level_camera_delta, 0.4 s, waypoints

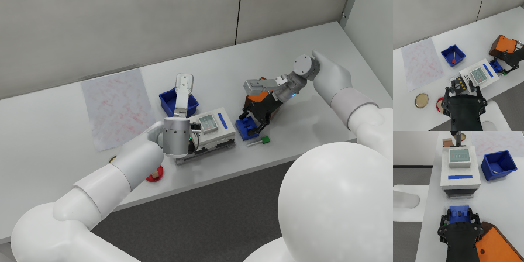R 162 1077 712, -62 75 -24, -35 0 94, 57. L -36 977 639, 4 77 64, 100 0 -6, 46. Camera 1119, 0 84 54, 100 0 0

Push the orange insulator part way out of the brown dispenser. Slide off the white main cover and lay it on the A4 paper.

R506467508500516499490 L513492508500534501512
